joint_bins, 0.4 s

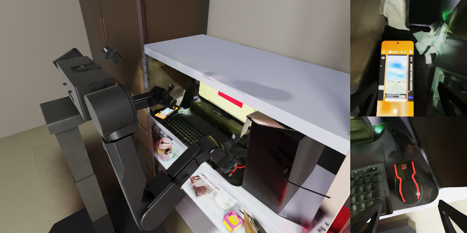R joints -3 18 -2 -110 -15 -17 73, 416 -329 96, 64 -12 -76, -23 -97 -3, 81. L joints 23 -18 -30 93 11 46 -78, 493 236 69, 51 19 -84, 31 -95 -2, 89. Camera -132 -692 751, 49 67 -56, 81 -59 0

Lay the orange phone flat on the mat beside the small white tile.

128 128 128 128 128 128 128 213 128 128 113 140 115 145 124 226
